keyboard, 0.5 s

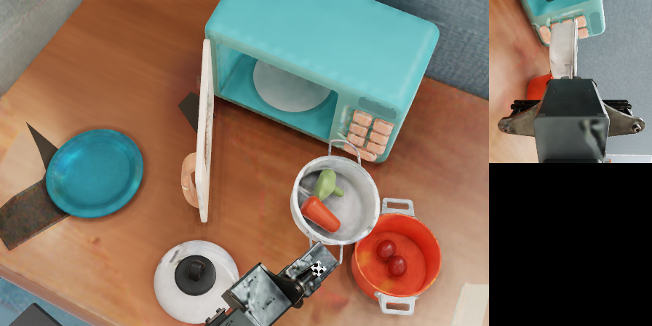R 68 681 208, 69 19 70, 30 -95 -4, 2. Camera 768, 0 91 41, 100 0 0

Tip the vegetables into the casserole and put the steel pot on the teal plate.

> d8 f6 w3 i22 e6 j22 x2
